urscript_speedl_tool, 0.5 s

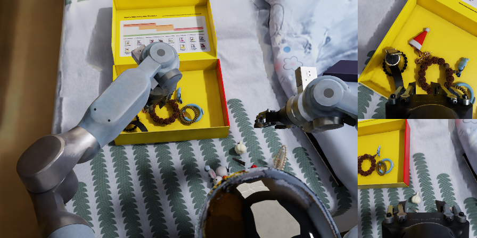R 230 1045 536, -23 94 27, 97 22 7, 57. L -70 1140 641, -7 99 13, 83 -1 55, 31. Camera 1223, 0 88 47, 100 0 0

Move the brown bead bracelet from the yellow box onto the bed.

speedl(in_tool([0.000, 0.000, 0.000, 0.00, 0.00, 0.00]), a=5) # right
rq_move(111) # right
speedl(in_tool([-0.002, 0.001, 0.031, 0.01, -0.02, -0.01]), a=5) # left
rq_move(178) # left
